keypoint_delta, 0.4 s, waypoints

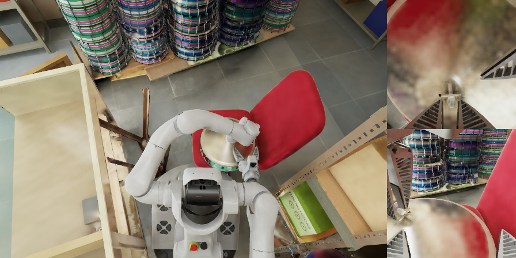R 322 1200 520, 3 37 93, 100 -2 -3, 119. L 228 1195 587, -11 94 32, -44 25 -86, 19. Camera 1817, 2 88 47, 100 -2 0

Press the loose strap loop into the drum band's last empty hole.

L500500501508495516492505483
